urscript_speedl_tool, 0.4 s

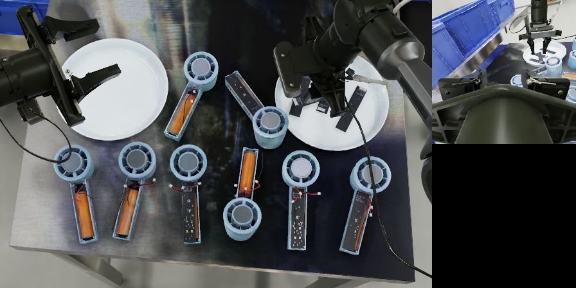R 161 796 406, -16 98 7, 24 10 -97, 35. L -153 628 369, 81 29 52, 43 31 -85, 54. Camera 859, 1 94 35, 100 -1 0

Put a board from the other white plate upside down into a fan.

speedl(in_tool([0.003, 0.002, 0.007, -0.01, -0.04, -0.06]), a=5) # right
rq_move(147) # right
speedl(in_tool([0.000, 0.000, 0.000, 0.00, 0.00, 0.00]), a=5) # left
rq_move(95) # left
